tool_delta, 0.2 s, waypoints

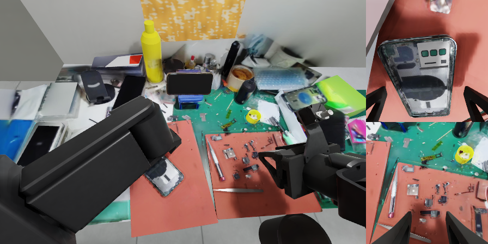R 210 305 114, -18 79 58, 96 1 29, 41. L -47 397 121, 12 98 -13, 77 -1 64, 95. Camera 422, 6 85 52, 100 -7 0

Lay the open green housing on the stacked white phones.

R501500500500500500501 L501497506501500500501
